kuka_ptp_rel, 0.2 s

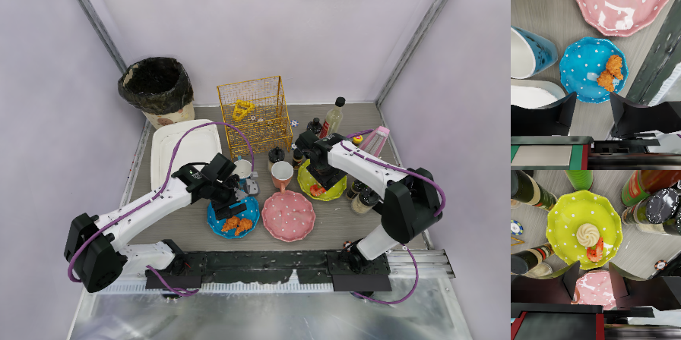R joints 29 94 69 -65 29 86, 275 -212 99, 26 -42 -87, -84 -55 1, 60. L joints -42 73 53 -49 12 34, 176 125 110, 12 -39 -91, -97 -22 -3, 70. Camera -119 17 849, 51 2 -86, -1 -100 -3

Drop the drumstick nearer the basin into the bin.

R: PTP_REL {A1 0.07, A2 0.03, A3 -0.13, A4 -0.04, A5 -0.13, A6 -0.03}
R: GRIP(60.2)
L: PTP_REL {A1 -1.06, A2 0.48, A3 -0.50, A4 0.59, A5 -0.12, A6 -0.15}
L: GRIP(70.6)
